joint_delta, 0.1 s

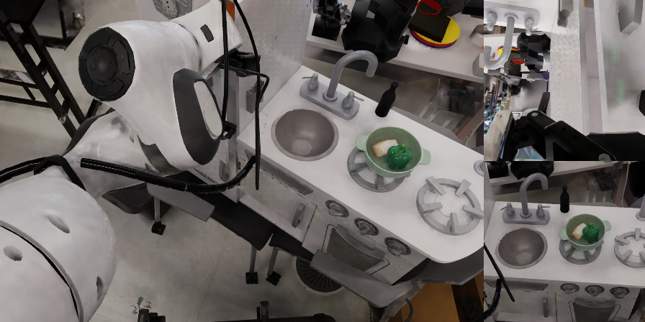R joints 71 21 -77 -120 -9 171 35, 723 -53 562, 71 -32 -63, 40 92 -1, 88. Camera 199 -70 1064, 51 -1 -86, -2 -100 0

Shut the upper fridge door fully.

R436491554520512478480499
